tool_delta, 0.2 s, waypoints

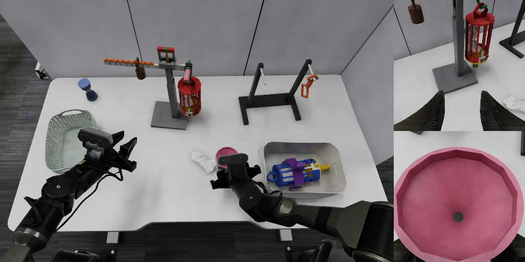R 93 762 273, -19 70 69, 95 -6 32, 45. L -184 613 295, 41 46 79, 89 0 -46, 33. Camera 857, 0 89 46, 100 0 0

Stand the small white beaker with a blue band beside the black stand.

R525526519488502510455 L500500500500500500501
